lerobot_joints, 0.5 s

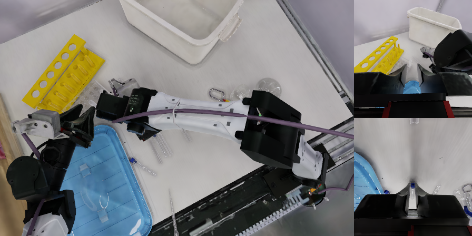R joints 47 130 101 -55 8 42, 295 13 17, 18 -1 -98, 8 -100 2, 12. L joints -12 91 32 52 28 -5, 392 134 149, 75 -65 -11, -63 -76 15, 33. Camera 156 9 757, 18 -10 -98, -47 -88 1
{"right_j1.pos": 46.8, "right_j2.pos": 129.7, "right_j3.pos": 100.9, "right_j4.pos": -55.1, "right_j5.pos": 7.7, "right_j6.pos": 41.6, "right_grip.pos": 14, "left_j1.pos": -12.2, "left_j2.pos": 90.8, "left_j3.pos": 32.2, "left_j4.pos": 51.6, "left_j5.pos": 28.3, "left_j6.pos": -5.2, "left_grip.pos": 41}

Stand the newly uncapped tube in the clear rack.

{"right_j1.pos": 51.1, "right_j2.pos": 114.6, "right_j3.pos": 100.1, "right_j4.pos": -53.0, "right_j5.pos": 15.0, "right_j6.pos": 36.6, "right_grip.pos": 0, "left_j1.pos": -5.9, "left_j2.pos": 80.9, "left_j3.pos": 32.3, "left_j4.pos": 33.4, "left_j5.pos": 49.7, "left_j6.pos": -15.2, "left_grip.pos": 42}
